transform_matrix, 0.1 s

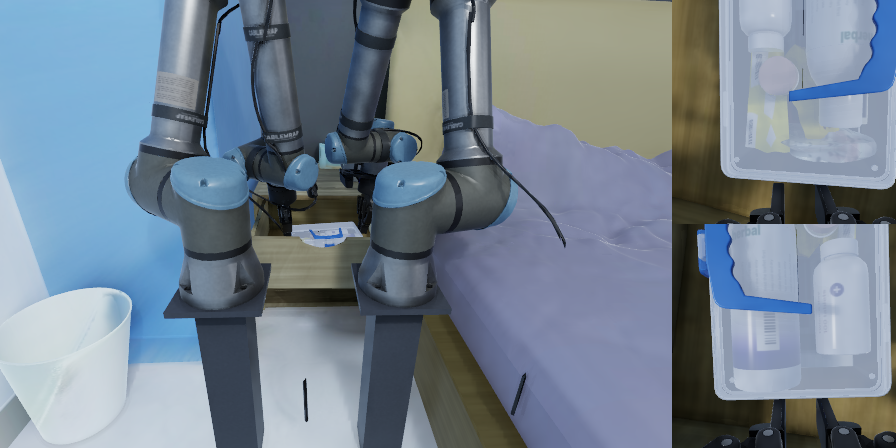R 398 -155 -59, -4 13 -99, 99 15 -2, 23. L 362 73 -59, 20 -5 -98, -97 -17 -19, 24. Camera -563 -1 375, 91 -7 -40, -6 -100 3
right matrix: -0.151 0.988 -0.038 0.398 0.980 0.155 0.129 -0.155 0.133 -0.018 -0.991 -0.059; gripper: 0.023
left matrix: 0.161 -0.967 0.197 0.362 -0.984 -0.174 -0.048 0.073 0.080 -0.186 -0.979 -0.059; gripper: 0.024

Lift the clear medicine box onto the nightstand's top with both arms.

right matrix: -0.169 0.985 -0.041 0.404 0.975 0.173 0.137 -0.158 0.142 -0.017 -0.990 -0.059; gripper: 0.024
left matrix: 0.179 -0.960 0.215 0.362 -0.980 -0.193 -0.044 0.074 0.084 -0.203 -0.976 -0.058
